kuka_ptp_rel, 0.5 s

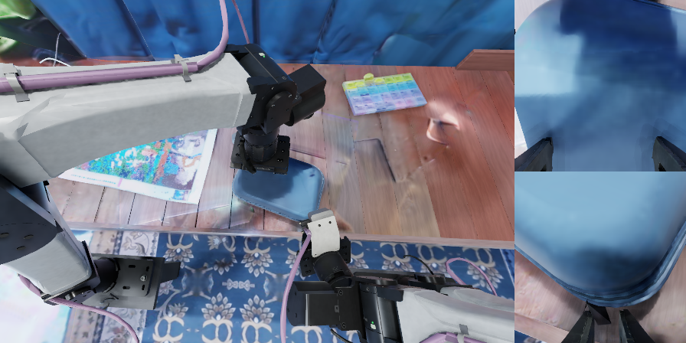R joints 91 79 14 -7 47 64, 119 -123 31, 73 22 -65, 32 -95 4, 14. L joints -53 119 97 -68 0 -48, 238 -10 99, -1 0 -100, -9 -100 0, 57. Camera 59 -21 529, 36 4 -93, 5 -100 -2

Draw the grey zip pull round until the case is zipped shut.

R: PTP_REL {A1 -10.27, A2 -15.54, A3 -5.76, A4 -0.83, A5 -14.85, A6 -22.37}
R: GRIP(12.9)
L: PTP_REL {A1 -0.02, A2 -0.12, A3 0.51, A4 -0.64, A5 0.00, A6 -0.02}
L: GRIP(57.5)
